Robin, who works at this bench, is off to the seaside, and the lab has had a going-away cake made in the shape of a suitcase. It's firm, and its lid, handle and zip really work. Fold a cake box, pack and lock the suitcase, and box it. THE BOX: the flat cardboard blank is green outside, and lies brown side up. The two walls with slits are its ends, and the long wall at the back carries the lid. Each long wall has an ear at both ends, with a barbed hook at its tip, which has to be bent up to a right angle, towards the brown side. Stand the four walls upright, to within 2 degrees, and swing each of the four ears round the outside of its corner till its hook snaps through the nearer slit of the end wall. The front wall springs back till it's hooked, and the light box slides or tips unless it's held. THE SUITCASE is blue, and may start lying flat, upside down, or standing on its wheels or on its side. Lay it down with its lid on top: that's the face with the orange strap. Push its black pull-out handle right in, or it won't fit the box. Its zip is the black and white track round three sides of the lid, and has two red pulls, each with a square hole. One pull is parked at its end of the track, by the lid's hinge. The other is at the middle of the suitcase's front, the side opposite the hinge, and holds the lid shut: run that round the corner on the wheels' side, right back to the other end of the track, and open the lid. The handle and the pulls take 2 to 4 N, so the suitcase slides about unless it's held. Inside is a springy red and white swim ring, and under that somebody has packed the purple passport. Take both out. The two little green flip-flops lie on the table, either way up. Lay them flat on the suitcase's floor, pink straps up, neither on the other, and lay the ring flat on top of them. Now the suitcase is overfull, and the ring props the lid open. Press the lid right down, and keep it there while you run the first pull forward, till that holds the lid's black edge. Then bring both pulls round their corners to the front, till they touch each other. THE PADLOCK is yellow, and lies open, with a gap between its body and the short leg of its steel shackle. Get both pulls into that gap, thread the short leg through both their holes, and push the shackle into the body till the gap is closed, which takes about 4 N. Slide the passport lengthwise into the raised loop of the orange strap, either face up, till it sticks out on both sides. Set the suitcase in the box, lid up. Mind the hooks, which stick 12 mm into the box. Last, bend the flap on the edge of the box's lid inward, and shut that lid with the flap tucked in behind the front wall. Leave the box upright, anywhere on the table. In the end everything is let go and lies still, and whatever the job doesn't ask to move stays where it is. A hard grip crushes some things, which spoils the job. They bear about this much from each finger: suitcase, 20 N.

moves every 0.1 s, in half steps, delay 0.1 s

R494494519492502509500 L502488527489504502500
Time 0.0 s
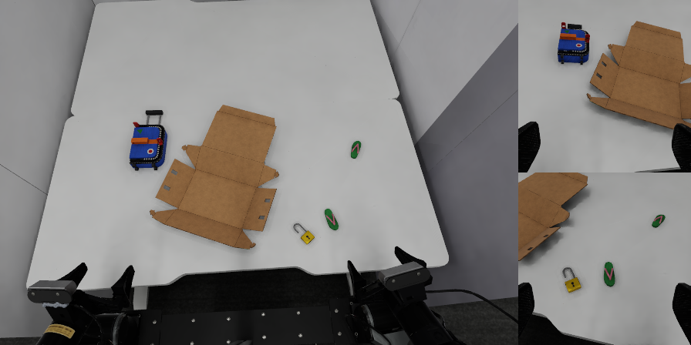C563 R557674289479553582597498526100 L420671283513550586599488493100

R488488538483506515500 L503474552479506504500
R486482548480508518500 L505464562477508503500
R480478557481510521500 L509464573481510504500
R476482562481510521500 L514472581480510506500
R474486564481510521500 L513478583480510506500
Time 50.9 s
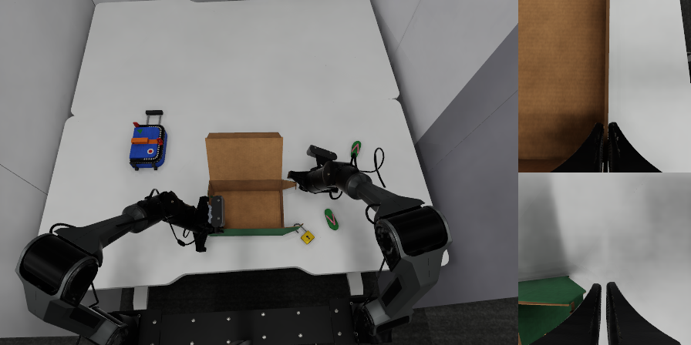C563 R528722350475593528593531481002 L471720316549587501501501400002

R501508506 L501508494
R500510502 L501508494
R500510500 L501508494
R500510500 L501508494
R500510500 L501508494
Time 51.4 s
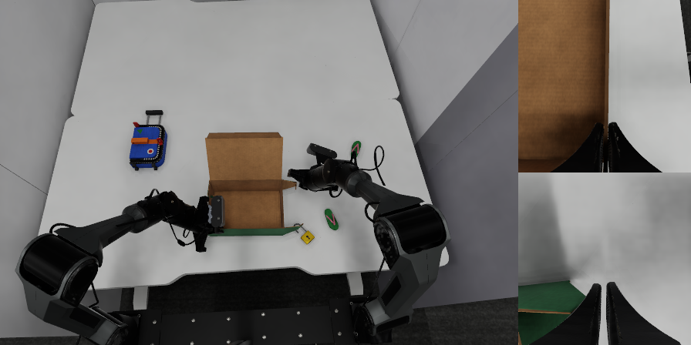C563 R528722351475593528593531481002 L471720316549587501501501400002

R500508500 L501508494
L501508494
L501508494
L501508494
R503500515 L501508494
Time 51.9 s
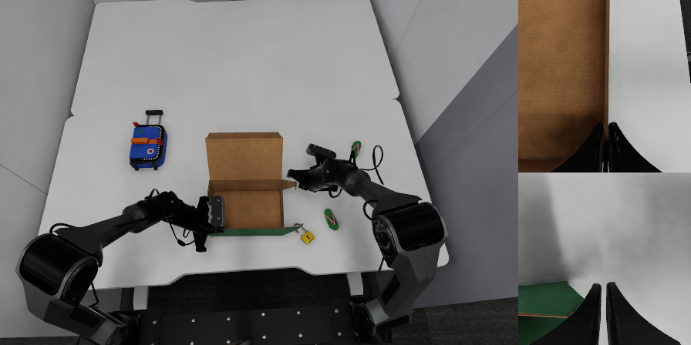C563 R528723351475593527593530481002 L471720316549587501501501400002

R504498529 L501508494
R484498529 L501508494
R463498519 L501508494
R461500490500492500500 L501508494
R465502464498484500500 L501508494
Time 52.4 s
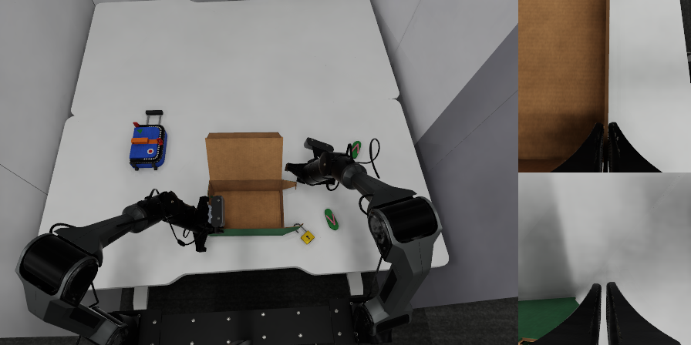C563 R526723356475593527593530481002 L471720316549587501501501400002

R471502453498476500500 L501508494
R472500447500474500500 L501508494
R470500451500476502500 L501508494
R467500454500480502500 L501508494
R468498460500488500500 L501508494
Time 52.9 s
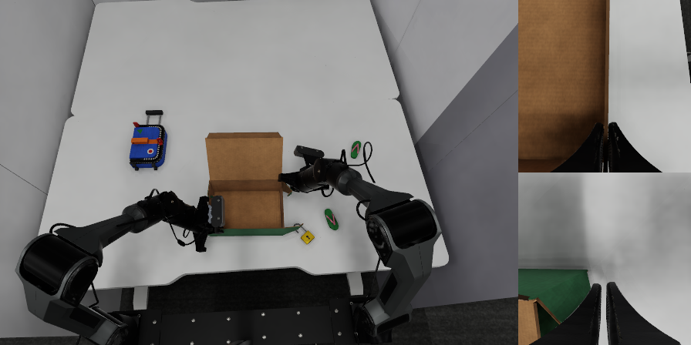C563 R521723349472593522595530495002 L471720316549587501501501400002

R467496464500494500500 L501508494
R472494476 L501508494
R476492487 L501508494
R477492491 L501508494
R475492493 L501508494
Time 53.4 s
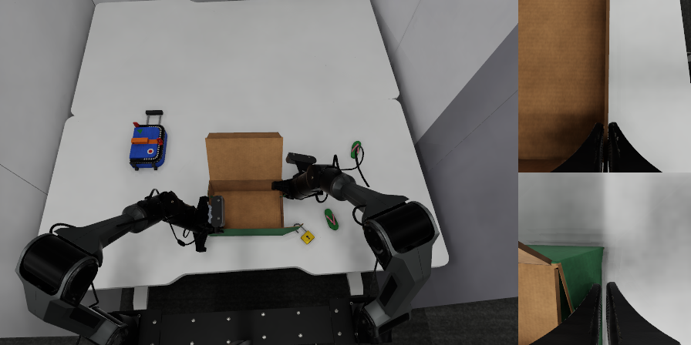C563 R517724344472594520596529499002 L471720316549587501501501400002

R473492492 L501508494
R469492491 L501508494
R473492492 L501508494
R480492496 L501508494
R508492500 L501508494
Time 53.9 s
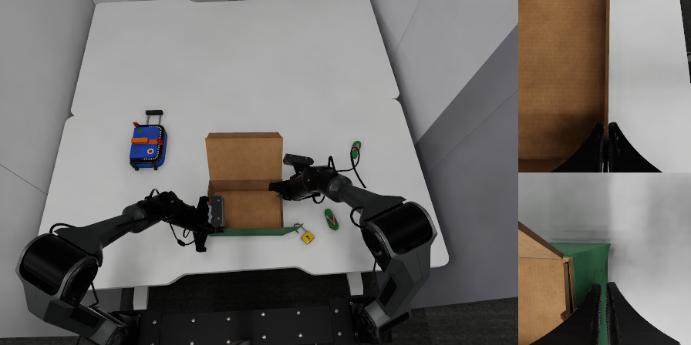C563 R515724343472594520596528498002 L471720316549587501501501400002

R538492502 L501508494
R540456502 L501508494
R533420501 L501508494
R519418469495500503540 L501508494
R516434442489500502540 L501508494
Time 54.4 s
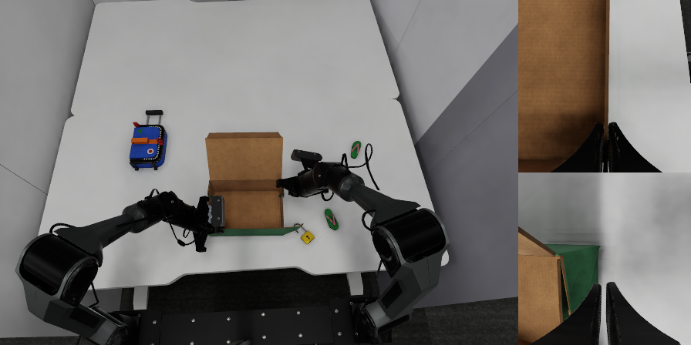C563 R520717344471593521595530500009 L471720316549587501501501400002

R514458444489502502528 L501508494
R515480432485504501510 L501508494
R517492420484504501500 L501508494
R518496414482504500500 L501508494
R512496433486502499500 L501508494
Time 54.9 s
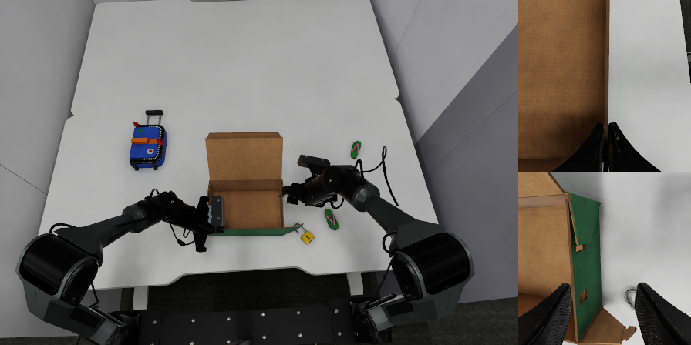C563 R523710331470594513595531497045 L471720316549587501501501400002

R508496442488502499500 L501508494
R507496448489502502500 L501508494
R506496450489502502500 L501508494
R504496454491502502500 L501508494
R502496462493504503500 L501508494
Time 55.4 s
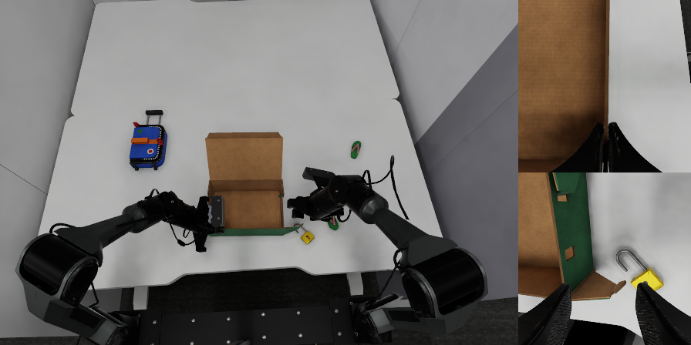C563 R526710322470595506595530494045 L471720316549587501501501400002

R501496467494504501500 L501508494
R500498469494502501500 L501508494
R500498469494502501500 L501508494
R500498469 L501508494
R500498471496502501500 L501508494
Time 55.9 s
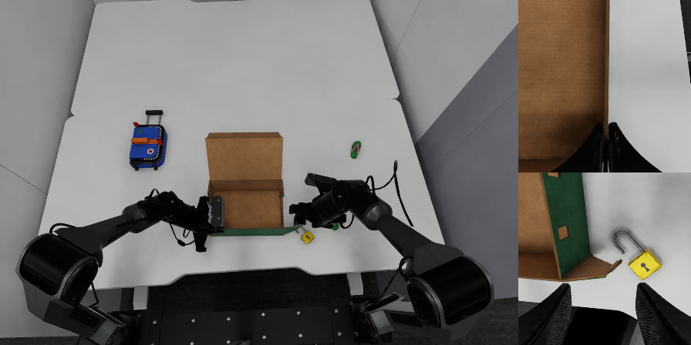C563 R526709317470595503595530492045 L471720316549587501501501400002

R499498477 L501508494
R497498483 L501508494
R497498487 L501508494
R496498489 L501508494
R498498489 L501508494
R498498489 L501508494
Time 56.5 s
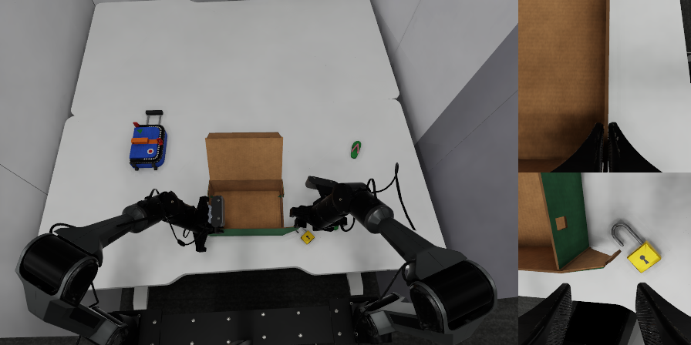C563 R527709315470596502595530492045 L471720316549587501501501400002

R498500489 L501508494
R497500493 L501508494
L501508494
L501508494
L501508494
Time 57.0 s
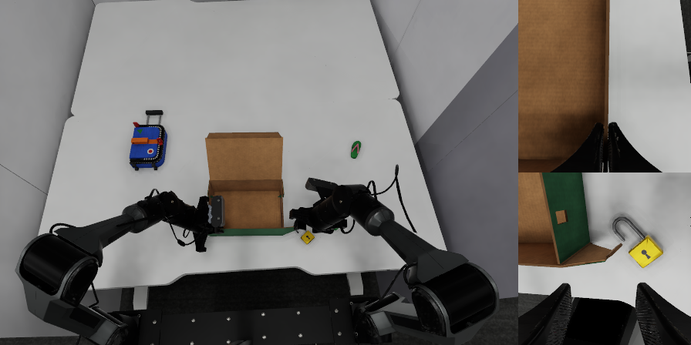C563 R526709314470595501595530491045 L471720316549587501501501400002

L501508494
R510502508502486500461 L501508494
R523502517502472500461 L501508494
R528506522504464501476 L501508494
R529512529504462499495 L501508494
R519536525504470499500 L501508494
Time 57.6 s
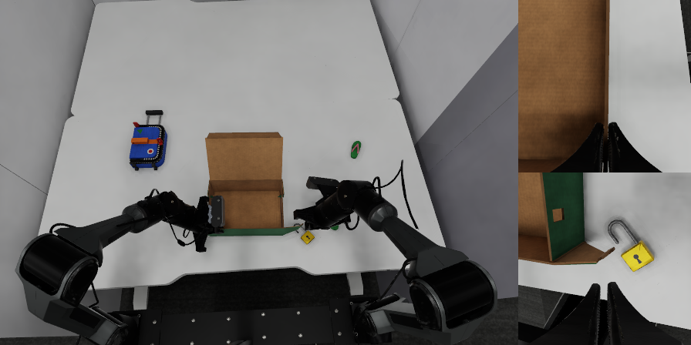C563 R529709315470595499595530501004 L471720316549587501501501400002

R510554522502480500500 L501508494
R504568521502488500500 L501508494
R504576521502492498500 L501508494
R499554516 L501508494
R493530513 L501508494
